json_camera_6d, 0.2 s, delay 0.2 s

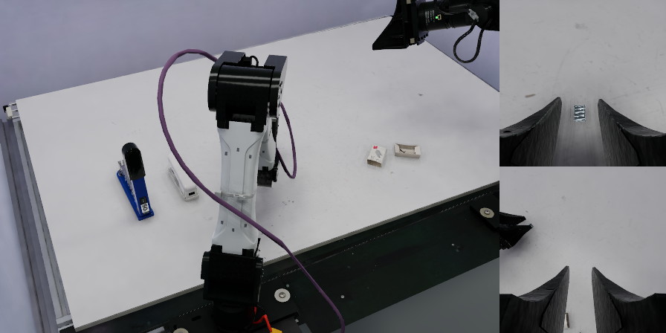R 274 -263 1097, -84 -1 54, 51 -35 78, 25. L 0 -73 1151, -13 -46 88, 99 -11 9, 38. Camera 755, 0 -74 -67
{"right": {"position": [0.274, -0.263, 1.097], "rotation": [-0.186, -0.936, -0.299, 0.512, -0.352, 0.784], "gripper": 0.025}, "left": {"position": [0.000, -0.073, 1.151], "rotation": [-0.052, -0.883, -0.467, 0.990, -0.109, 0.094], "gripper": 0.038}}

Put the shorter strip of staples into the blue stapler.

{"right": {"position": [0.274, -0.263, 1.098], "rotation": [-0.186, -0.936, -0.299, 0.513, -0.352, 0.783], "gripper": 0.026}, "left": {"position": [0.002, -0.091, 1.142], "rotation": [-0.052, -0.829, -0.556, 0.988, -0.125, 0.094], "gripper": 0.038}}
